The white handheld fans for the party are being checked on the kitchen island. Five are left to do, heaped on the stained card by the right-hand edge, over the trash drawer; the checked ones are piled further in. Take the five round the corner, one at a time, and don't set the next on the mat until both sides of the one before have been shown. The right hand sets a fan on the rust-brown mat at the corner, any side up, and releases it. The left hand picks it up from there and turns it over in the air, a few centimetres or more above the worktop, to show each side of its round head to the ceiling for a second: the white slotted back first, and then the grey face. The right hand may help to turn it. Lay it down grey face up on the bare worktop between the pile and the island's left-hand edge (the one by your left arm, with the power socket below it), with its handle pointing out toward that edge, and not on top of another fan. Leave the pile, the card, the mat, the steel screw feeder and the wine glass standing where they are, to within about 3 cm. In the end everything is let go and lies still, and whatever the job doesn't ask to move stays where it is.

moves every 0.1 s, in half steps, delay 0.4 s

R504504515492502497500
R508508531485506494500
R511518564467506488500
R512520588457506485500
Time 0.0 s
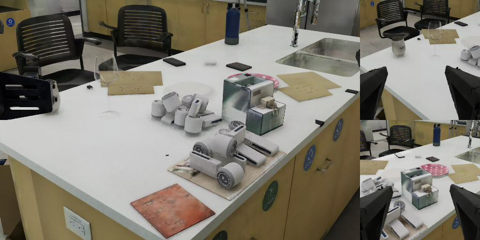C525 R583540411489493599599499511063 L437544395489499599599505511063

R499536607446498483500
R490546618440490483500
R475548608445478487500
R471530577466478498500
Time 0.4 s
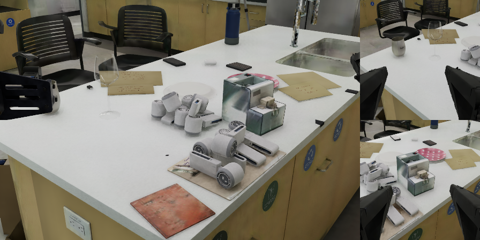C525 R583545420491512599599493510063 L437544395489499599599505511063

R458528584467470508500
R440534594469460510500
R432538597473452511500
R440528579484458514500
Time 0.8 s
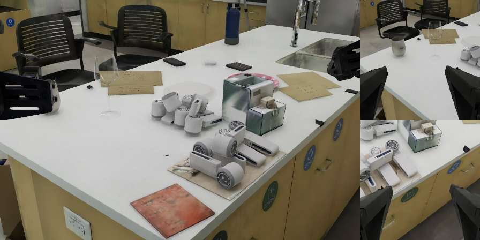C525 R579556437484545588596486525063 L437544395489499599599505511063

R450518563492466515500
R475506539501482512500
R491500521503492506500
R503494512505500505500
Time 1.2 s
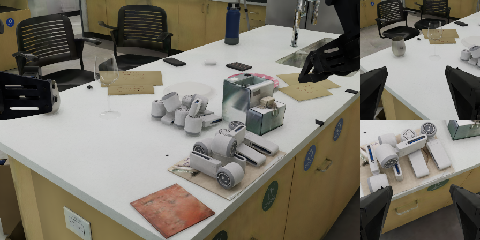C525 R567567452460560569585496553063 L437544395489499599599505511063

R507494509506502503500
R507494507506502503500
R508500503
R508498501
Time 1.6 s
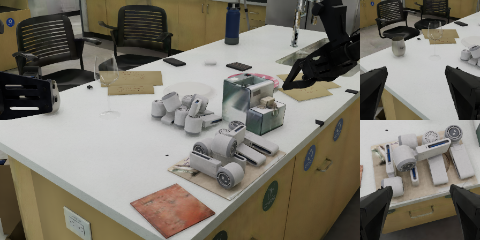C525 R563572456451560564580501560063 L437544395489499599599505511063

R510494501
R510490501
R508488501
R508486501
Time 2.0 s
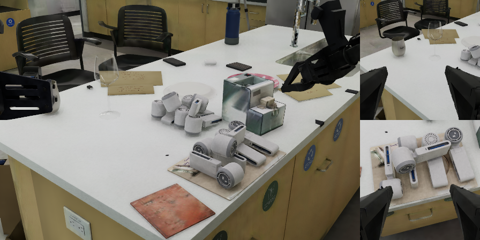C525 R563573457451559564579500561063 L437544395489499599599505511063

R508486501
R508486501
R508486501
R506486501
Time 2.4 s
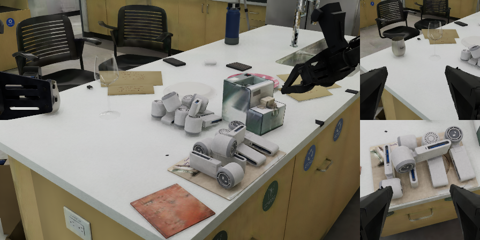C525 R563574457451559564580500560063 L437544395489499599599505511063

R504488500
R500488498
R500490498
R500492498
R500492498
R500492498
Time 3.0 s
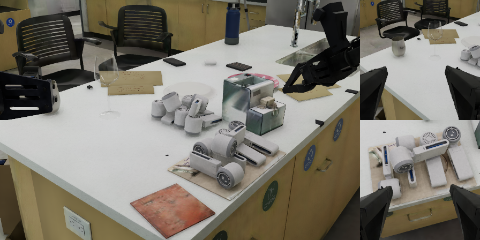C525 R564573457451558565580501560063 L437544395489499599599505511063

R500492498
R500494500
hold
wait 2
R492502503494500501483
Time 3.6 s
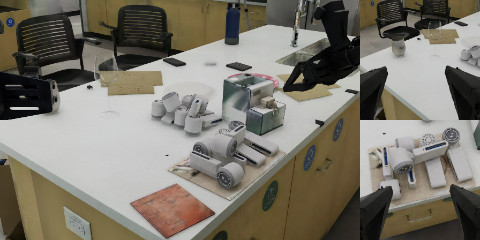C525 R564572457451558566580500560063 L437544395489499599599505511063

R483506506490502503483
R464514514479504506490
R445528520467504508500
R433540524459510505500
R428550528454516501500
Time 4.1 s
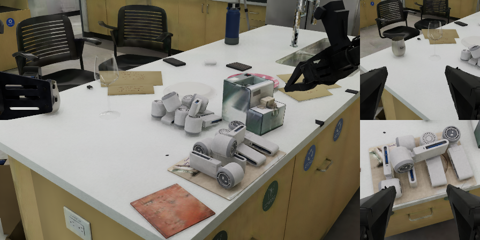C525 R564572457452559564581503558047 L437544395489499599599505511063

R433556536452528494500
R437556541455536489500
R446556550464548484500
R453556559472556481500
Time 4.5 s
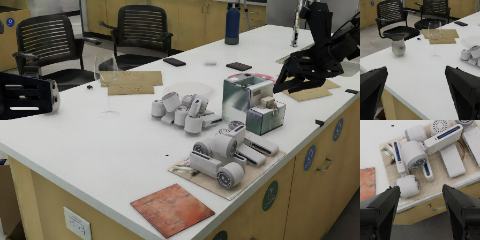C525 R555578460453571552586522546046 L437544395489499599599505511063

R460548566488562478500
R461542570499564478500
R463530570512560483500
R464524566520554486500
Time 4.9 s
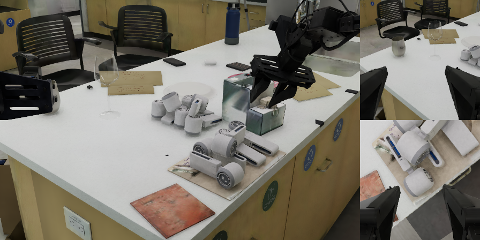C525 R546589468473587542596526509046 L437544395489499599599505511063

R471516557521542490500
R476514548519530492500
R484514532515514494500
R491516523511504495500
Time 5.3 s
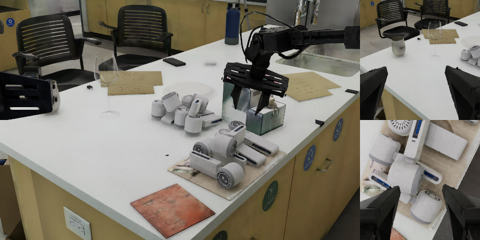C525 R541597479500588548593518467046 L437544395489499599599505511063

R492516515506500497500
R490514515
R490510513
R492510513
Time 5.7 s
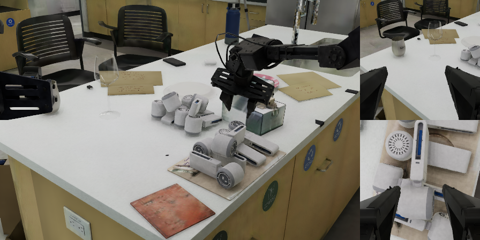C525 R539602484510584553588517456046 L437544395489499599599505511063

R492502513506496499500
R493498511
R493494509
R495494507
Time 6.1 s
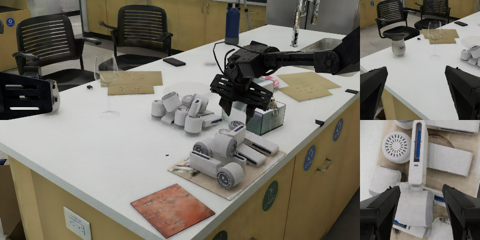C525 R539606485511584553588517455046 L437544395489499599599505511063

R495492507
R497492508
R495492505
R495492505
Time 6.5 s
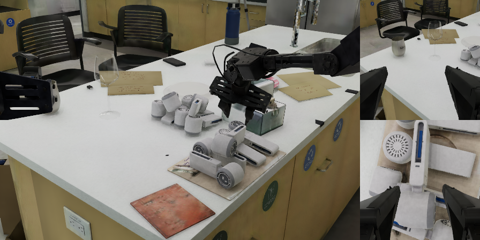C525 R538606485510584553588518456046 L437544395489499599599505511063

R495492505
R495492505
R495492505
R495494505
R496494503
R496496503
R494496503
R494496503
R494496503
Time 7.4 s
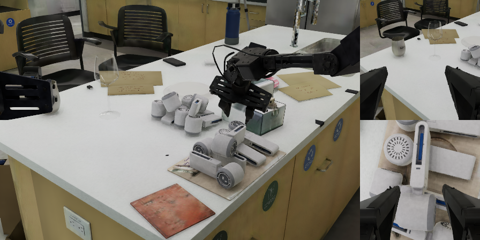C525 R539606486510583554589517457046 L437544395489499599599505511063

R494498501
R496498502
R496498502
R496498502
R496498502
R496498502
R494506503
R491512507
R491526511
R488536515
R492544519
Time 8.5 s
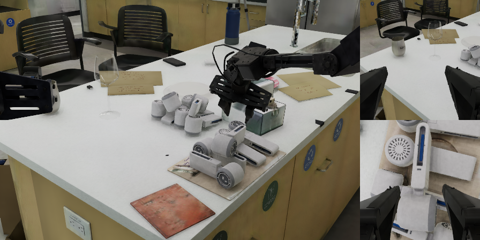C525 R538606487510583555589518457046 L437544395489499599599505511063

R494546519
R500546520
R504546521
R508542521
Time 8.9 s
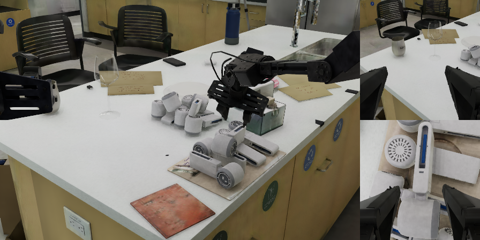C525 R537612489510583555589517457046 L437544395489499599599505511063

R510538521
R512528520
R512518516
R511508509
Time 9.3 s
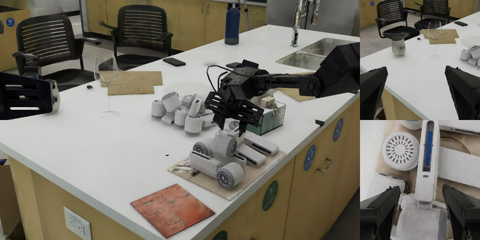C525 R536620492510583555589517458046 L437544395489499599599505511063

R509500507
R507498505500500500460
R509498505500500500460
R508496503500500500468
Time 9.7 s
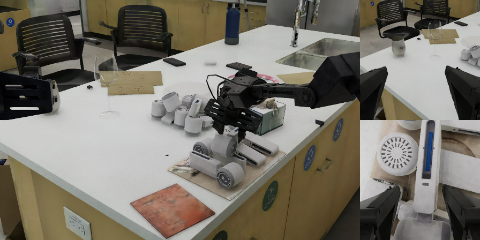C525 R536625494510583555589518457046 L437544395489499599599505511063

R504500500500500500479
R502498500500500500479
R502498500500500500479
R502488498
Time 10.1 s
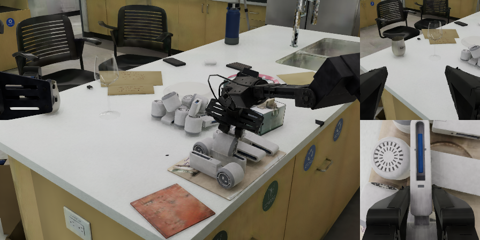C525 R537625494510583555589518457021 L437544395489499599599505511063

R504476498
R505454495
R505430493
R505408493
R503398494
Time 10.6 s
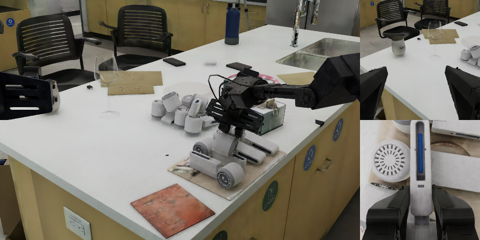C525 R537625494510583555589518457021 L437544395489499599599505511063

R503412494
R503428494
R501450494
R500460496
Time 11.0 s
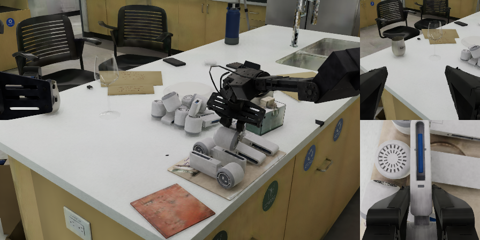C525 R538617493511584554589517457021 L437545395489499599599505511063

R500468498
R500468500
R500468500
R500468500
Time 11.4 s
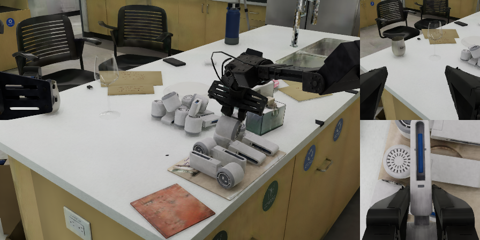C525 R538611492511584554588517456021 L437545395489499599599505511063

R500468500
R500468500
R500474500
R500480498
R500482498
R500482498
R500482500
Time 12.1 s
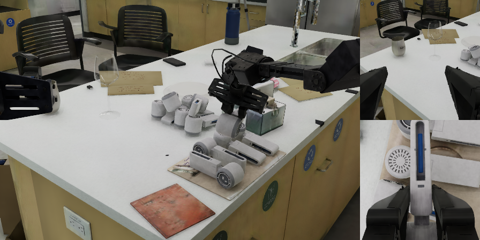C525 R538610492510583554588517457021 L437545395489499599599505511063

R500482500
R500482500
R500482500
R500482500
R500484500
R500492498
R500496500
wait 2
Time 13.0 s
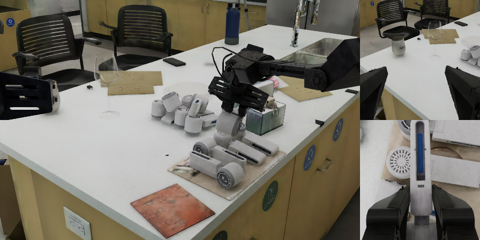C525 R538608492510583555589518457021 L437545395489499599599505511063

R498500496498502502490
R495500493497504506490
R489498489496512516490
R482494482495518524490
R477494473490528531490
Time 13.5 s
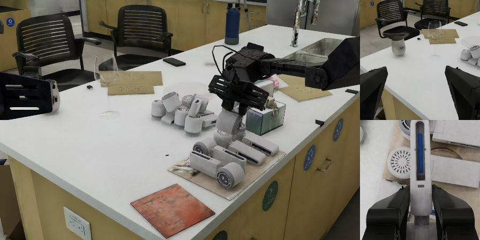C525 R538608492510583554588518457021 L437545395489499599599505511063

R474494469488532535490
R466496462485538541490
R461496455482542546490
R456496448476548549490
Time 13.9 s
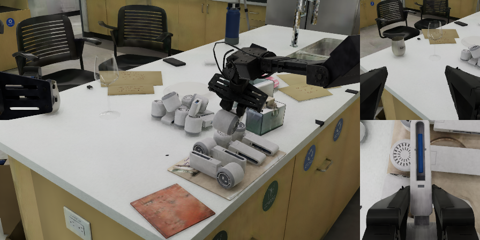C525 R536607489505586551581526448021 L437545395489499599599505511063

R452500444472552551490
R449502438466556552490
R445504435462558552490
R442506431456560551490
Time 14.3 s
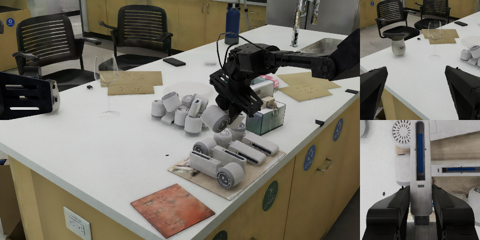C525 R530606482493591541555538426021 L437545395489499599599505511063

R440508428452562551490
R442508427446564550490
R441510424442564547490
R443512425436564543490
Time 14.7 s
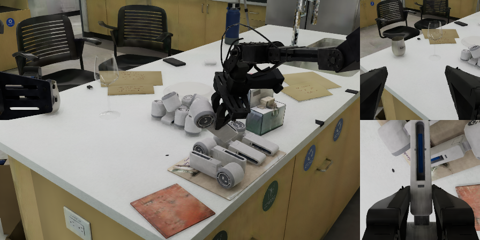C525 R521605472476593527512530405021 L437545395489499599599505511063

R444514427433564540490
R446516427429562536490
R448514429428562534490
R452518434426558529490
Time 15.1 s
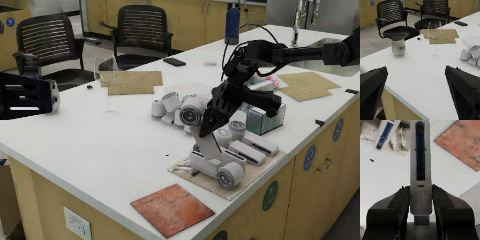C525 R512606460457590510468495406021 L437545395489499599599505511063

R455516438426556527490
R460518443429552522490
R462522445429548520490
R467524452434542516490
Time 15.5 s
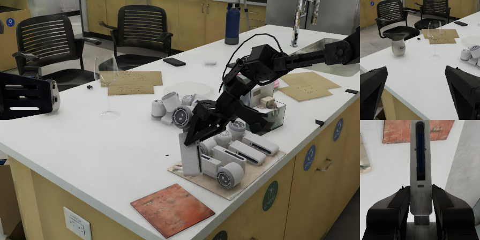C525 R505607450442582496443456430021 L437545395489499599599505511063

R469526456436538514490
R476542461442532511490
R480558463446528510490
R486582468455522507490
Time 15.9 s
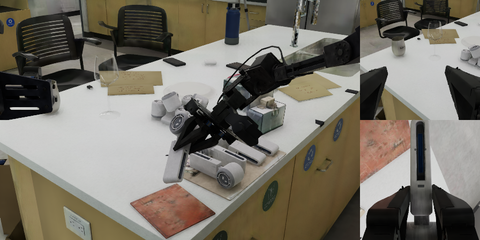C525 R499607441428568486435427478021 L437545395489499599599505511063

R487594472463518504490
R492590479473512503490
R496578483480508502490
R496556483486504500490
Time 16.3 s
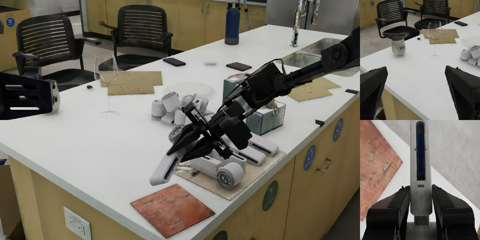C525 R495611437421559482439421507021 L437545395489499599599505511063

R498542486488502499490
R498532486488502501490
R498530486488502501490
R498528486488502501490
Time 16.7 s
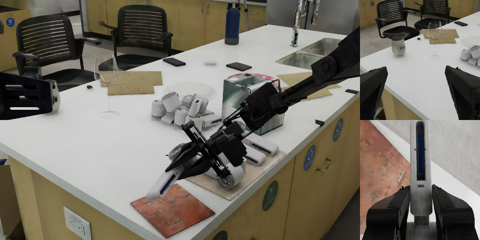C525 R495620436420557481440421516021 L437545395489499599599505511063

R498528486488502501490
R498530486488502501490
R498528486488502501490
R498528486488502501490
R498528486488502501490
R498528486488502501490
R498528486488502501490
R498528486488502499490
R497520488492500499490
R497512492
R499510494
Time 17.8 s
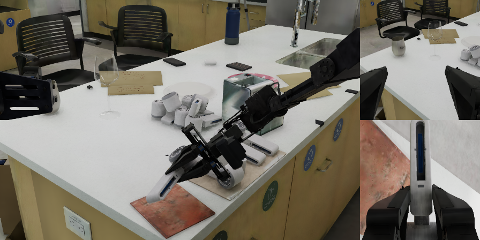C525 R495622436420557481440422517021 L437545395489499599599505511063

R499508494
R498510496
R498510496
R498508496
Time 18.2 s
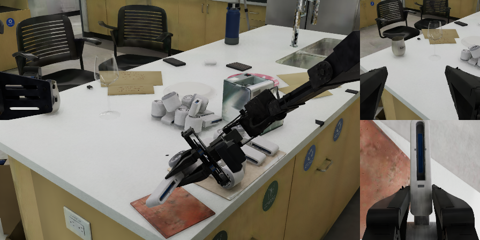C525 R495623435420557480440422518021 L437545395489499599599505511063

R498508496
R498508496
R498508496
R498508496
R498504498
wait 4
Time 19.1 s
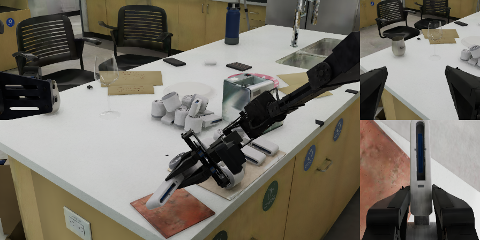C525 R495624435420557479440422519021 L437545395489499599599505511063

R498504500
R498508502
R498518502498500502490
R496524502
R496528502500500504490
R498532502498500504490
R498532504
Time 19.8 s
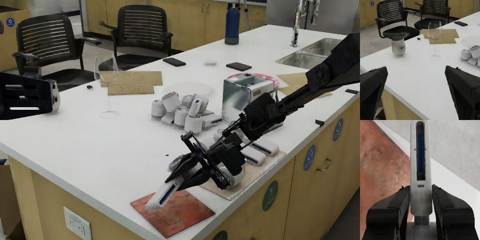C525 R495626434420556478440423521021 L437545395489499599599505511063

R500532504498500504490
R500522504
R502516504
R501506506
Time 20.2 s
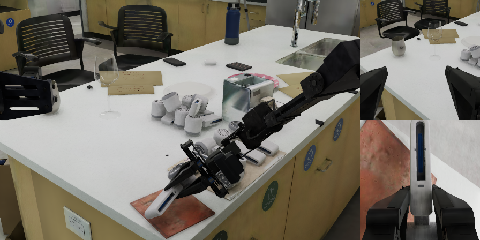C525 R494632434419555477441423523021 L437545395489499599599505511063

R503504506
R503504504502500500521 L503504508498502502500
R503504504502500500521 L506508517498504504500
R506504503502500500517 L518518538495508505500
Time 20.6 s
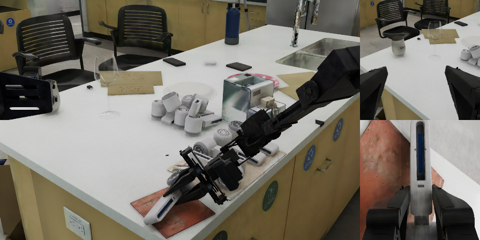C525 R493634434419553476442422524021 L437545395489499599599505511063

R506504503 L525524557495512507500
R510502503 L541540575493520511500
R514502502 L548552584490524513500
R536500500 L566572586491532511500
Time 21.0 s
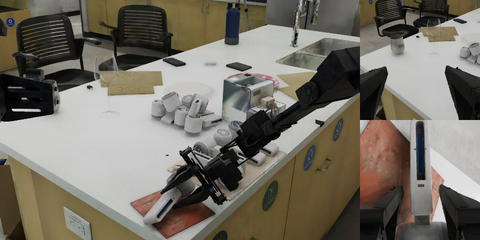C525 R493635434419553476442422523040 L438547397491501600599507509063

R557498495 L580590586489536509500
R571480496 L594606576489542507500
R574462501 L603620565487544505500
R560434503 L609632547488544499500
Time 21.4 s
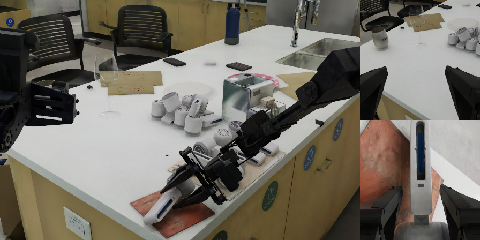C525 R494635433419553476442422523040 L447559411505509599599514494063

R544418499504498500500 L613638534487544494500
R532412500512492499500 L609638515487542490500
R530416500516488500500 L604636504487538488500
R526436505528482501505 L589622497490532487500
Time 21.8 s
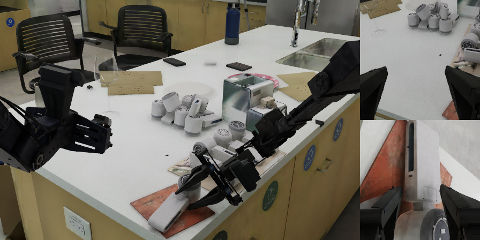C525 R504631433419553476442422524041 L464582423530520593593515467063

R523458507534476502505 L578610491491526487500
R519478508544466501500 L555578498495518491500
R512484514552460502500 L538554505497510494500
R510484519560454505500 L523530513500504496500
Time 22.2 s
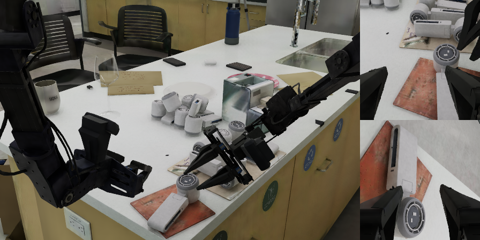C525 R507618433420554475442419511043 L483609424552527581583505445063

R511482524564448506500 L514516516
R511484524568442506500 L510506515
R510488521572436505500 L506500515
R510494521574430505500 L505494511
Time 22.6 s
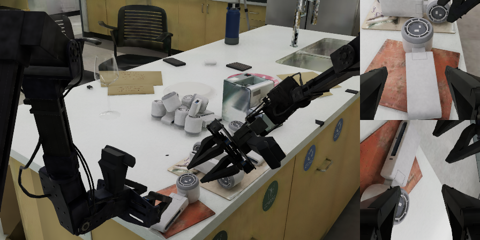C525 R509616433424559473445419480045 L490622424559528576579500439063

R510496521574426503500 L503488508
R511498524574422503500 L503484506
R513498526576418503500 L502484504
R517498528574414501500 L502486504
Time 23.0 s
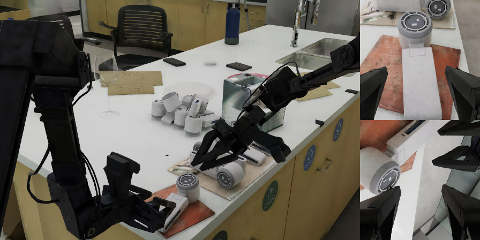C525 R510613438432568474470441425045 L492626426560528575579499438063

R519496530575412499500 L500486504
R522496533573410497500 L500484504
R522494537571410496500 L499484506
R524492539567408494500 L499484506
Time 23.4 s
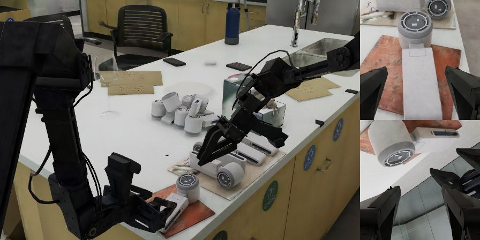C525 R512612442442578476517483403045 L492626426560528575579499438063

R527490542565408492500 L500484504
R527488544562410489500 L500484504
R527484545560412487500 L500484504
R529482546554414486500 L500484504
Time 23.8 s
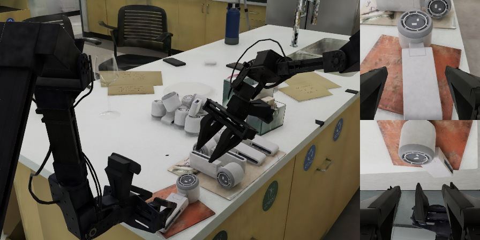C525 R515611447454587482567521429045 L492627426560528575579499438063

R527480545552416484500 L500484504
R527478545546422483500 L500484504
R525476547542426483500 L500486502
R523474545538434482500 L502486502
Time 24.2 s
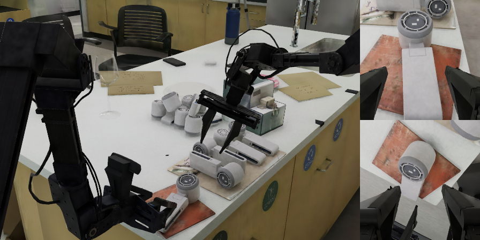C525 R520608453466594492594533486045 L492626426560528575579499438063

R521476541534440482500 L500490502
R520476537530448483500 L500492502
R516476534526452485500 L500496500
R512494532522462486500 L500494502
